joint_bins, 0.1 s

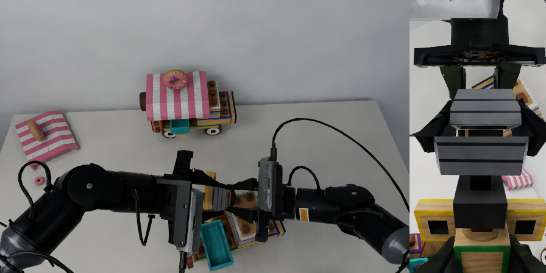R joints 18 73 -36 -89 -51 37, 234 -39 229, 27 90 -34, 91 -12 40, 31. L joints -34 75 -66 -53 52 96, 206 -14 299, 11 -83 -55, -91 13 -38, 38. Camera 14 15 800, 54 -3 -84, -5 -100 0

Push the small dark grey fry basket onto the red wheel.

128 128 128 128 128 128 0 128 129 128 128 128 128 0
